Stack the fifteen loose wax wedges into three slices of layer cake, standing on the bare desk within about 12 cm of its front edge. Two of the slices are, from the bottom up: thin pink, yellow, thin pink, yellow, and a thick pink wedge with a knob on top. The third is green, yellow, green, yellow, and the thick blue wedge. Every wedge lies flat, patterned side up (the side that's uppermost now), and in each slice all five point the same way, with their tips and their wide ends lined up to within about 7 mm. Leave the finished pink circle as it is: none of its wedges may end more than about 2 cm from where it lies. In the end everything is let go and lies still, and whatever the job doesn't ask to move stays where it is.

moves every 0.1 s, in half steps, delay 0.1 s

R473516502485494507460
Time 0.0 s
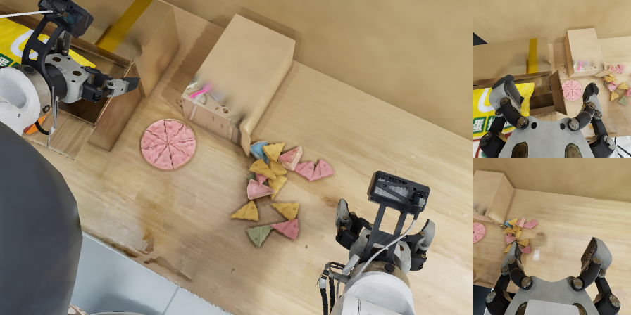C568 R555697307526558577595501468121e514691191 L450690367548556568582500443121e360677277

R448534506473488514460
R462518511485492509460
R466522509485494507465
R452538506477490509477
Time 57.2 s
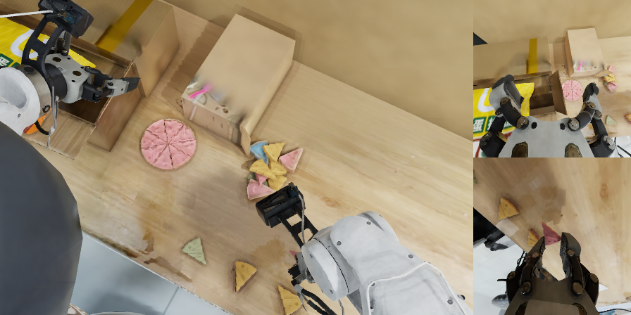C568 R530729293492598517586499550029e572630223 L450690367548556568582500443121e360677277

R489508451498516501490
R491506463498514501490
R492504472498510501490
R495506477500512500490
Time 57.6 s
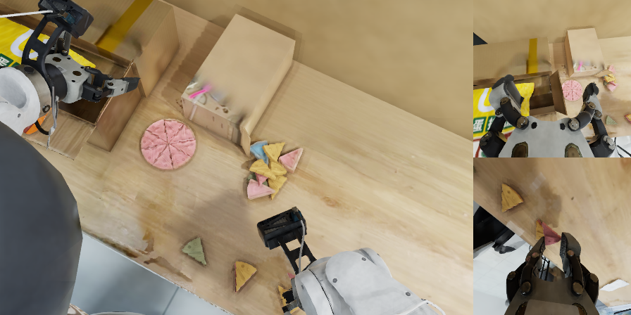C568 R529730284493598518592499540029e573633215 L450690367548556568582500443121e360677277

R495508480501512502490
R496508482501510502490
R497506483498510501490
R495506484498510501490
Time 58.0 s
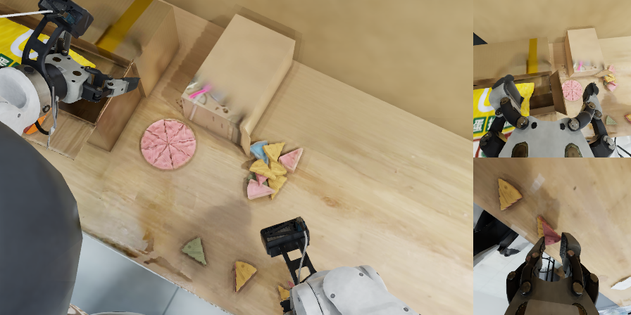C568 R529731280494598519595499532029e573634212 L450690367548556568582500443121e360677277

R495506484500510500490
R496506486500508500490
R497504490
R498500497
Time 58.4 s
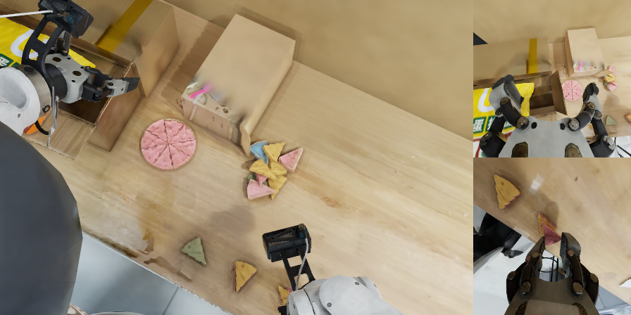C568 R528732278496598519596499527029e573634211 L450690367548556568582500443121e360677277

hold
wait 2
R495502503
R491504505
R488506507
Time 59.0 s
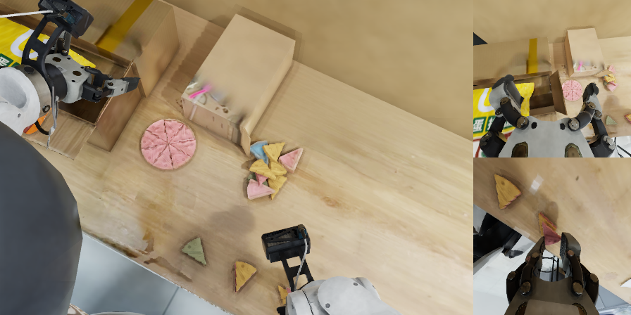C568 R527733278496598519596499526029e573635211 L450690367548556568582500443121e360677277

R489506509
R491506508
R494510506
R499514503
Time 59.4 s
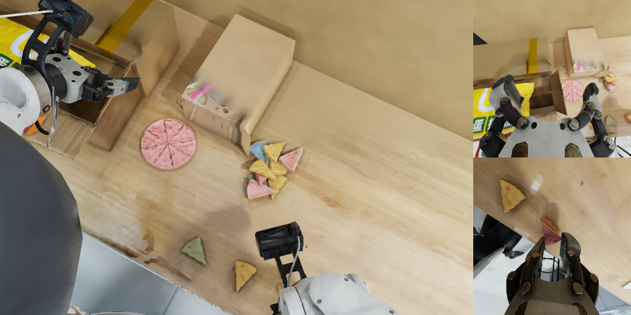C568 R525734279496598519596499527029e573636214 L450690367548556568582500443121e360677277

R500512500
R500510500
R500508500
R502504499
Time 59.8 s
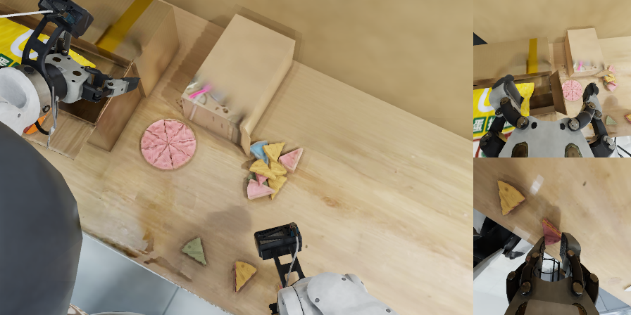C568 R525736279495598519596500526029e572636215 L450690367548556568582500443121e360677277

hold
hold
hold
R501500502500500500514
R501500502500500500512
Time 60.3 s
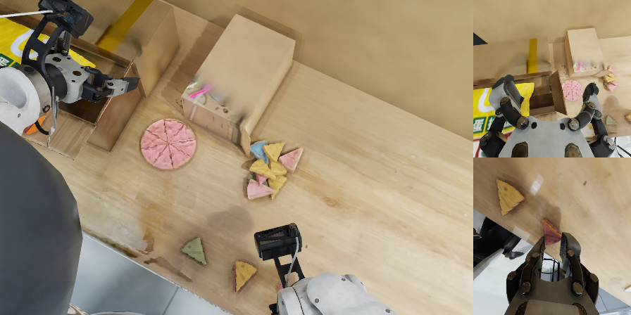C568 R525736279495598519596499526030e572637215 L450690367548556568582500443121e360677277

R501500502500500500509
hold
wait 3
R501488497
R501476497
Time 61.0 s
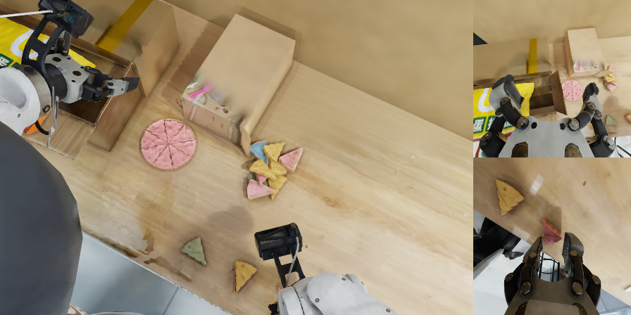C568 R525736279496598518596499526040e572637215 L450690367548556568582500443121e360677277

R493470527500508500515
R488470557500516500515
R486474562503516501509
R488482561503514501500
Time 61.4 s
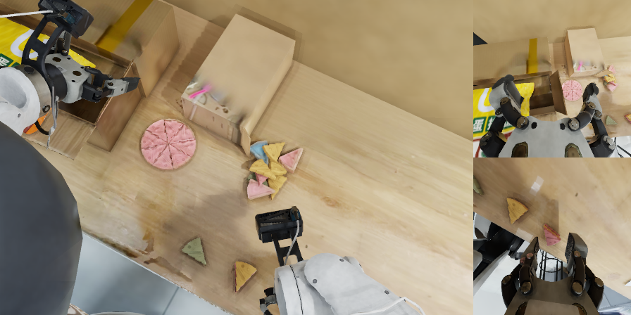C568 R524731285497598518598500519054e572636219 L450690367548556568582500443121e360677277

R487488567500516500500
R485490568500514500500
R485492568500516500500
R486494569500518500500e472524550
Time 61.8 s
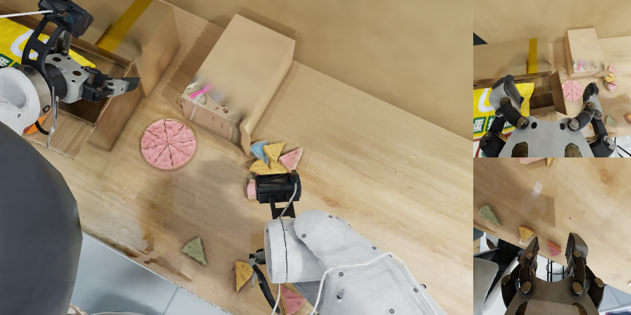C568 R521728298499598519600500508054e568638230 L450690367548556568582500443121e360677277

R485494563500516500500e472524545
R483498564498518501500
R482498567498522501500
R486498565501520502500
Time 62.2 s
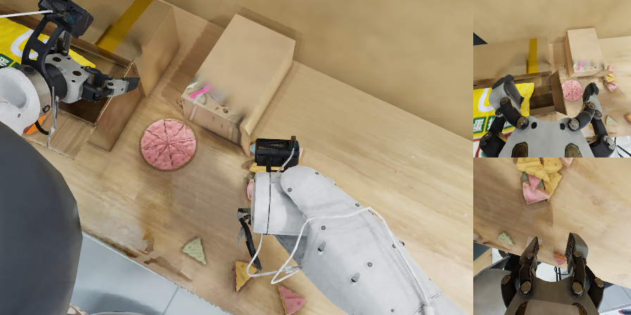C568 R518727312501598518600500495054e562641240 L450690367548556568582500443121e360677277

R485500563501522502500
R486502562500526500500
R485502556500524500500
R489506544500522500500
